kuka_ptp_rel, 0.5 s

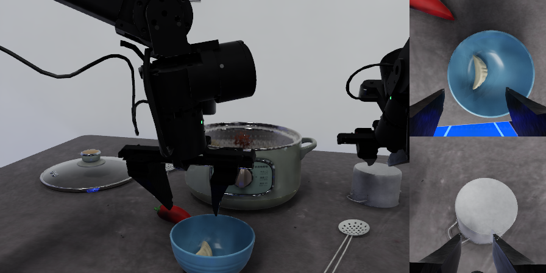R joints 6 105 73 -12 1 -2, 500 -261 99, 68 5 -73, 10 -99 3, 32. L joints -60 100 78 -58 -16 -59, 216 14 103, 26 -3 -96, -2 -100 3, 63. Camera -201 -127 306, 93 27 -24, 28 -96 0

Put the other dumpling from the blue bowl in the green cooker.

R: PTP_REL {A1 -1.12, A2 -0.05, A3 -1.69, A4 1.66, A5 -0.13, A6 0.96}
R: GRIP(32.7)
L: PTP_REL {A1 -2.75, A2 2.50, A3 3.02, A4 -2.02, A5 -0.58, A6 -2.09}
L: GRIP(63.8)
